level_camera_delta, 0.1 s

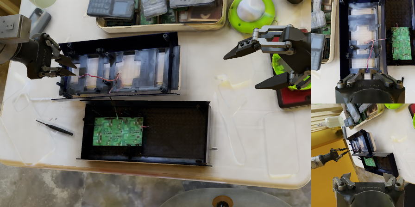R -54 649 199, -87 49 -5, 47 80 -37, 84. L -421 764 269, 21 98 -1, -7 0 -100, 15. Camera 853, -29 93 22, 96 29 0

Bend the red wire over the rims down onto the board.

R500500500500500500501 L502513500500500500501
